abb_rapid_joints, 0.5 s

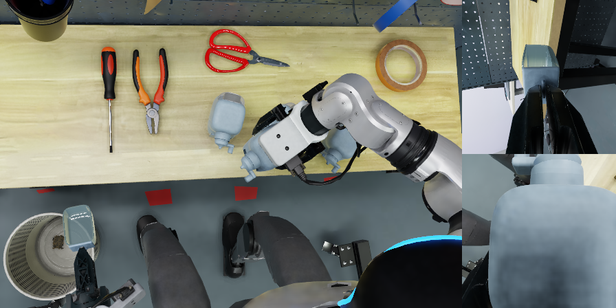R joints -69 -32 59 12 4 13 76, 231 8 153, -31 40 -86, 81 59 -1, 60. L joints 33 25 6 26 66 -20 49, 60 297 62, 91 18 -36, -35 -10 -93, 4. Camera 148 202 876, 10 -18 -98, 0 -98 18
T_ROB_R: MoveAbsJ [-69.0,-31.8,59.4,12.0,4.1,13.1,76.1], vmax, fine, tool0;
T_ROB_R: g_MoveTo 60.0;
T_ROB_L: MoveAbsJ [33.4,24.8,5.7,26.1,65.8,-19.6,48.9], vmax, fine, tool0;
T_ROB_L: g_MoveTo 3.5;

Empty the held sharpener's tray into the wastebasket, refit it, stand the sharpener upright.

T_ROB_R: g_MoveTo 19.6;
T_ROB_L: MoveAbsJ [36.7,32.1,1.0,11.3,75.1,-22.7,50.0], vmax, fine, tool0;
T_ROB_L: g_MoveTo 0.0;
